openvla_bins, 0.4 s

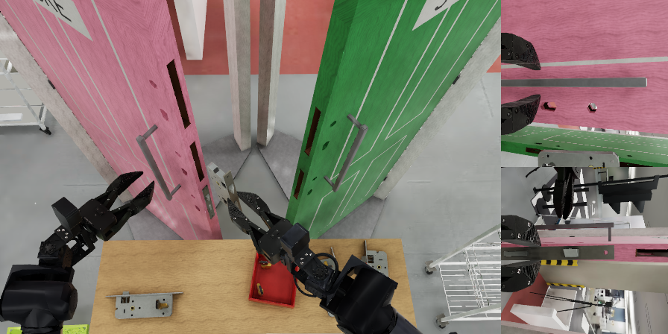R -35 72 894, -67 -60 44, 74 -62 27, 20. L -251 31 959, 61 -62 50, 79 55 -28, 41. Camera 1148, 0 -44 -90

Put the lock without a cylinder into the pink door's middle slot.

117 116 134 128 127 128 0 140 116 137 128 127 129 0
